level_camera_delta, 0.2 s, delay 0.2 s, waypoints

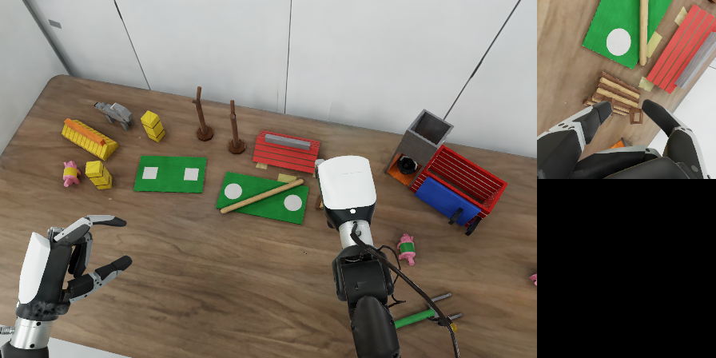R 106 671 345, 4 90 42, -31 -39 87, 31, tips -9 129 179, -6 182 173, -12 129 110, -34 125 105, -51 127 109. L -223 568 197, 92 25 31, -2 -74 68, 50, tips 56 119 171, 51 191 164, 41 132 105, 62 129 97, 78 128 96. Camera 764, 0 88 48, 100 0 0

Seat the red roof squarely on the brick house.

R486494554495500517507t500501500i500499500 L499500500500500500498t500499500i500501500l500500500
